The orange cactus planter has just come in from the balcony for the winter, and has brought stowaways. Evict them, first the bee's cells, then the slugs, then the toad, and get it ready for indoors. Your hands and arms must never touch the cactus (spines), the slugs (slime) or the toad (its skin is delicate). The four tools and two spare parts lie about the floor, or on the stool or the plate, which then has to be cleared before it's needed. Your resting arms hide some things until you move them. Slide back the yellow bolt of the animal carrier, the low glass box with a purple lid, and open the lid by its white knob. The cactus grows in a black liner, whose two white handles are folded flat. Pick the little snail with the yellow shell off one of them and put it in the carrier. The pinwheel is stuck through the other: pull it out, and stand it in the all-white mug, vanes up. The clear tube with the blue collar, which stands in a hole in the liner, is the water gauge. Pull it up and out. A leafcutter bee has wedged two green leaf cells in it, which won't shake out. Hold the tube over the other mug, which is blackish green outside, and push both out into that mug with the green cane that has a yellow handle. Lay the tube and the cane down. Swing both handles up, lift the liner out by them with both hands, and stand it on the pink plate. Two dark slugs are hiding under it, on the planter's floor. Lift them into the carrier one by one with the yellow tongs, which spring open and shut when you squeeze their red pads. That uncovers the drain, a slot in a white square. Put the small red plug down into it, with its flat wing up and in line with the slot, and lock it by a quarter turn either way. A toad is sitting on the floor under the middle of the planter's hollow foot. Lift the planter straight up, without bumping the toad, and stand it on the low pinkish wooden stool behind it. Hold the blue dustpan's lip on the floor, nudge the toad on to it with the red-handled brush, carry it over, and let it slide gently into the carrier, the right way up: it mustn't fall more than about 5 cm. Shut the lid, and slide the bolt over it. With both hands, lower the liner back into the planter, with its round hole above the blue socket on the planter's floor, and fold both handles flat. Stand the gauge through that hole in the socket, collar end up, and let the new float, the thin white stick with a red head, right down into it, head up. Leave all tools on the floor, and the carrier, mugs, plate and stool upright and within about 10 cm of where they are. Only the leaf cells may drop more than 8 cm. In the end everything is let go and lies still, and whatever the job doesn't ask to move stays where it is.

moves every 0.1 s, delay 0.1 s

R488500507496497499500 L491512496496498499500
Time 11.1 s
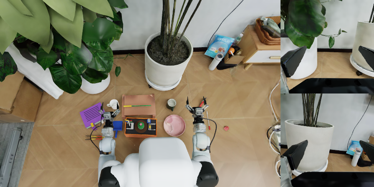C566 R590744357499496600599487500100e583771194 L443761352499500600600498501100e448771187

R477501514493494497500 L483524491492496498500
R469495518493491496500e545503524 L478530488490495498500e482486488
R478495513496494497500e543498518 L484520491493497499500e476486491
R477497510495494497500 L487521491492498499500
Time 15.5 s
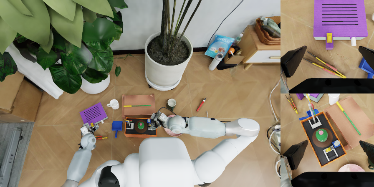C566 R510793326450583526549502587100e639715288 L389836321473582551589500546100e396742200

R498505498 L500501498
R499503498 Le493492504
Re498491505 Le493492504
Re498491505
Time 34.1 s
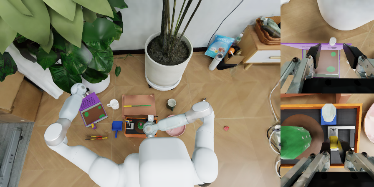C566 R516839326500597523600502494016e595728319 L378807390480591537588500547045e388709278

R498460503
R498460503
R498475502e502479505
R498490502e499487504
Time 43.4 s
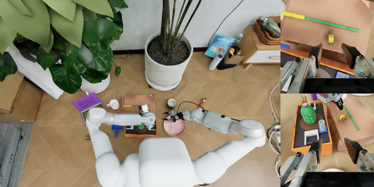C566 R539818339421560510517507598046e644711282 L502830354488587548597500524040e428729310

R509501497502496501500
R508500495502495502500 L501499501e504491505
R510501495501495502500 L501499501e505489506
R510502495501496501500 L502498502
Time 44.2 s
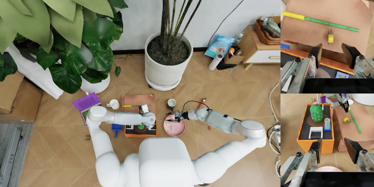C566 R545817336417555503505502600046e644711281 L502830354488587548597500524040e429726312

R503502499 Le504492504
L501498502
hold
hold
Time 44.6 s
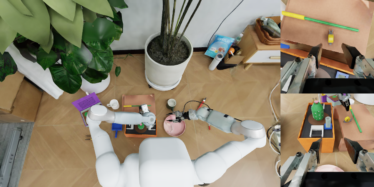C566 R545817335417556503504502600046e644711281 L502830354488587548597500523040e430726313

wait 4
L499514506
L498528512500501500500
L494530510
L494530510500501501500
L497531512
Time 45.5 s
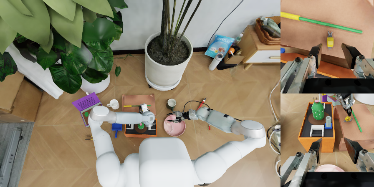C566 R545817335417556503504502600046e644711281 L502840359490587549598499521040e432729312

L495527509
L495519508e501516494
L497509504e498511495
L499504500
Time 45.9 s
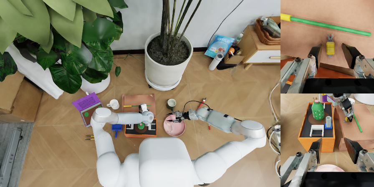C566 R545817335417556503504502600046e644711281 L501847362489587549598500521040e434734311

L498501499499500500495
L498501499499500500495
L498501500500500500492
L499501500500500500492
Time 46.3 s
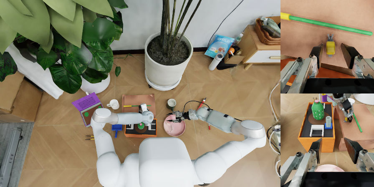C566 R545817335417556503504502600046e644711281 L501848362490587548598500520035e434735311

L499501500500499500492
L498501499500499500492
L499501499500500500492
L499501498499500500492
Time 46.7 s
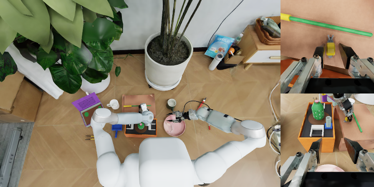C566 R545817335417556503504502600046e644711281 L501848363489587549598500521025e434735311

L499501498499500500492
L499501499500500500492
L499500500500500500492
L499500499500499500492
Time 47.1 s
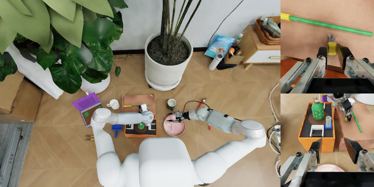C566 R545817335417556503504502600046e644711281 L501848363489587549598500521016e434735311

L499501499500499500493
L499501499500500500495
L500501498499500500495
L500486498499500500506
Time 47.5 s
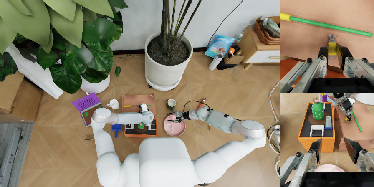C566 R545817335417556503504502600046e644711281 L501848363489587549598500521016e433733311

L499471499
L501461501
L502460501
L502476500e490494498
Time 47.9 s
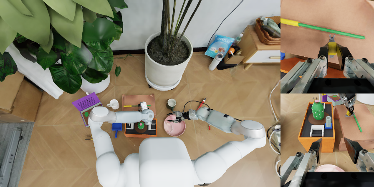C566 R545817335417556503504502600046e644711281 L501835362489587548598501521016e431729311

L501491500e494502496
L499502497
L499501497
L499500498
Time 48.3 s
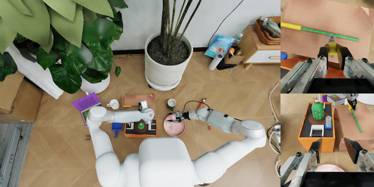C566 R545817335417556503504502600046e644711281 L501833363489587548598500521016e429728311

hold
hold
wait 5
L485501501500501500500
L470501502500502500500
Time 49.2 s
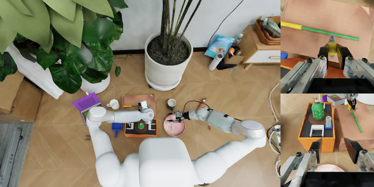C566 R545817335417556503504502600046e644711281 L500833362490587548598500520016e426727310

L460500502501502500500
L476498502
L477500501500502500500
L473500502500503500500e475498483
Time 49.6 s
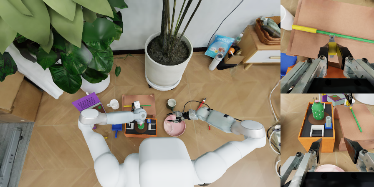C566 R545817335417556503504502600046e644711281 L488833362492587549599499517016e416725305

L460501503500502501500e469497478
L477502500
L478503501500502499500
L472506501500503499500
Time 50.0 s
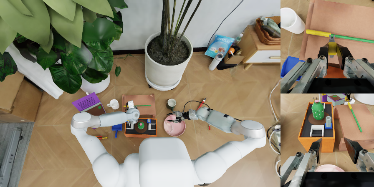C566 R545817335417556503504502600046e644711281 L477834363494587549599499514016e408723298

L459508502500501501500
L475504502
L475504503500501500500e486500485
L471507503500503500500e483500481
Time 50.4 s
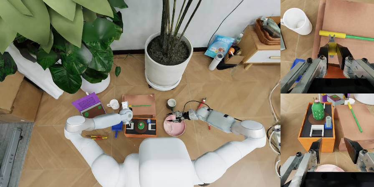C566 R545817335417556503504502600046e644711281 L465836363495587549599499511016e401722292

L460511503500502501500
L475508502
L474508501500501500500
L471509502
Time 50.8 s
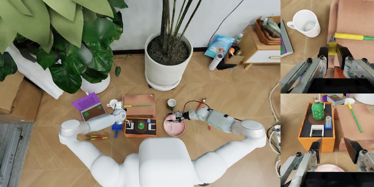C566 R545817335417556503504502600046e644711281 L455839364497587549600499508016e396721286

L458512501500501501500
L473508501
L473509501500501501500e492502487
L471510502500503500500e491503485
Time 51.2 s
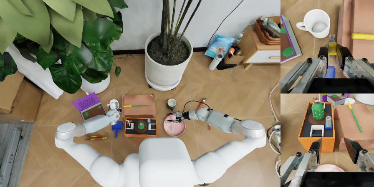C566 R545817335417556503504502600046e644711281 L443842364498587549600499505016e392720281

L459512502
L472508502
L474508502500501501500
L470511502500503500500
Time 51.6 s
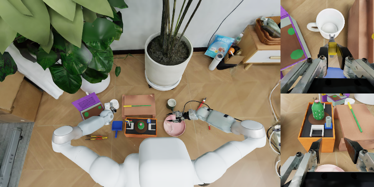C566 R545817335417556503504502600046e644711281 L432846365499587550600499503016e390720277

L458513502500502501500
L470510500
L473510500500501501500
L471512502500502500500
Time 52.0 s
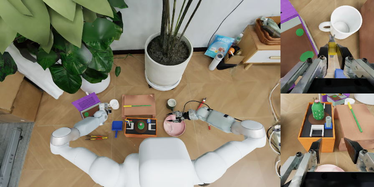C566 R545817335417556503504502600046e644711281 L421850365501587550600499500016e388720275

L459514502500502501500e497507491
L470510501e498507492
L472510501
L473512503500502500500
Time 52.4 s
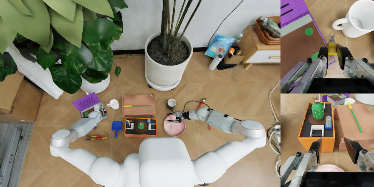C566 R545817335417556503504502600046e644711281 L409854365502587549600499497016e388722273

L463516503
L473511502
L485520501500501501500
L495531502
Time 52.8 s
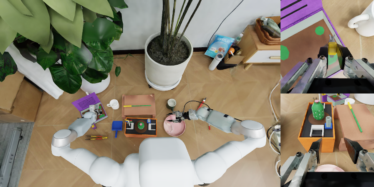C566 R545817335417556503504502600046e644711281 L399860366502587550600500496016e390725274

L493539499
L492524498e510520503
L494522499e510520501
L498526503
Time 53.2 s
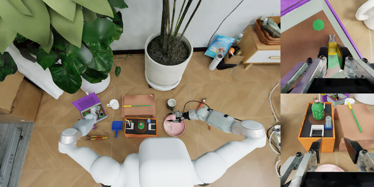C566 R545817335417556503504502600046e644711281 L397871366502587549600500495016e394733277

L500520501
L498507500
L498501500500500500519
L500501499500500500519
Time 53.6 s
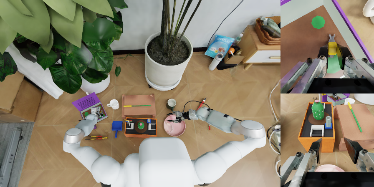C566 R545817335417556503504502600046e644711281 L398876366503587550600500495018e397737278

L500501500500500500515
L501500500500500500505
L501500500
hold
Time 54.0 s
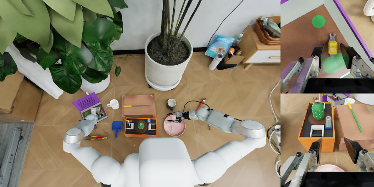C566 R545817335417556503504502600046e644711281 L398876366502587550600500495033e395735277

hold
L500482501
L500463501
L500450504
L505450503
L507470502e488486486
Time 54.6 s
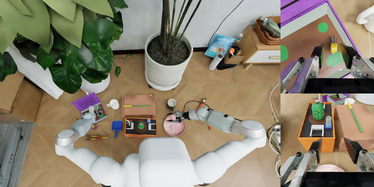C566 R545817335417556503504502600046e644711281 L396860365502587549600501496033e390728273

L506489503e496498493
L505500500
hold
hold
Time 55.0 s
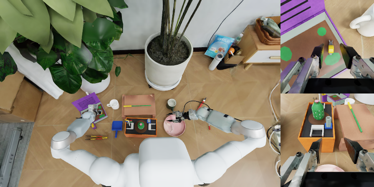C566 R545817335417556503504502600046e644711281 L398857366502587550600500495033e387724270

hold
hold
L511481493507502500500
L521461485513503500500
L531454477515504499500
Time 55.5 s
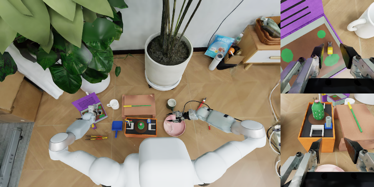C566 R545817335417556503504502600046e644711281 L399850364502582558600502494033e385721264

L537454478515505499500
L539457474515505499500
L538459473515504499500
L542465469515504498500
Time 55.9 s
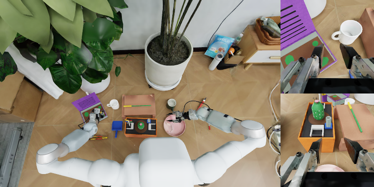C566 R545817335417556503504502600046e644711281 L412831356505566575599506489033e379714251

L544468468515504499500
L539479468512503499500
L534486472509503499500e499504491
L530489475508503499500e500507493
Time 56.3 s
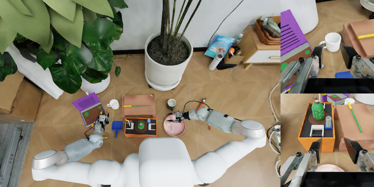C566 R545817335417556503504502600046e644711281 L427821346509550586599508485033e378712245

L519492485505501499500
L519494485502502499500
L525489483502503500500
L530488477501503499500
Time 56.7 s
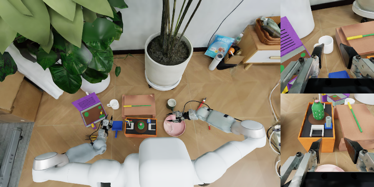C566 R545817335417556503504502600046e644711281 L435817340511544589598509483033e378713243

L520494484
L520495484495502500500
L524493480491503501500
L532487478491504499500
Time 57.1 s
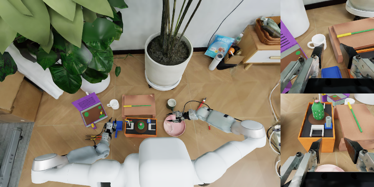C566 R545817335417556503504502600046e644711281 L444815332514550585597509479033e378711242

L522490487495503499500
L522493487494502499500
L524496483491503500500
L531493481492504499500
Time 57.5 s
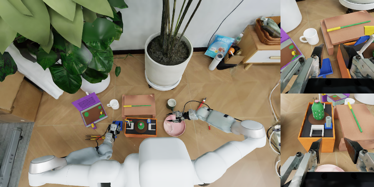C566 R545817335417556503504502600046e644711281 L454813324517560578597505475033e377709240

L521494488495503499500
L518497489495502499500
L516498490495502500500
L517497491496502500500
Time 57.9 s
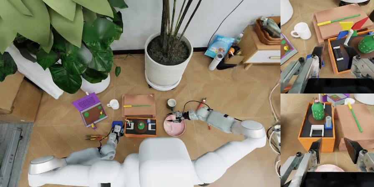C566 R545817335417556503504502600046e644711281 L461812319520566572596503471033e377709240

L514497493497501499500
L512498494497501499500
L509499496
L508498497499501500500
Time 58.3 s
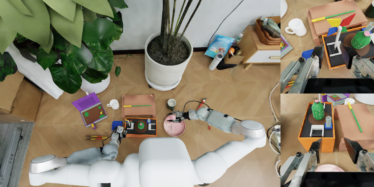C566 R545817335417556503504502600046e644711281 L465811316521569569595501470033e378710241

L508499496498501500500
L508500496498501499500
L508499497498501499500
L505499498
